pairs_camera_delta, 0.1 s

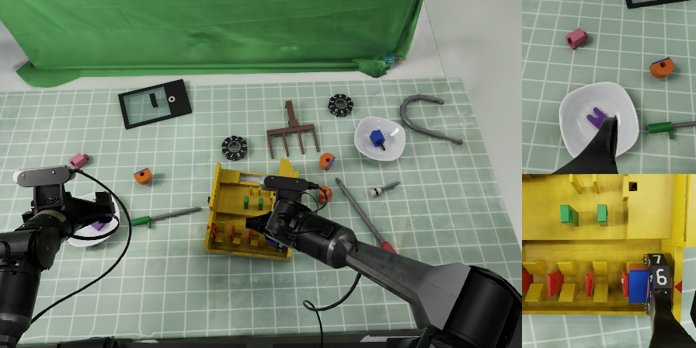R 45 110 780, 2 18 98, 99 10 -4, 24. L -329 48 711, -8 -24 97, 99 -10 6, 76. Camera 860, 0 -44 -90

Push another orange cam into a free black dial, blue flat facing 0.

R: position x=-2 y=+0 z=-4 rotation rx=-0.4 ry=-0.2 rz=+0.2 grip=-1 | L: position x=+0 y=+0 z=+0 grip=+1
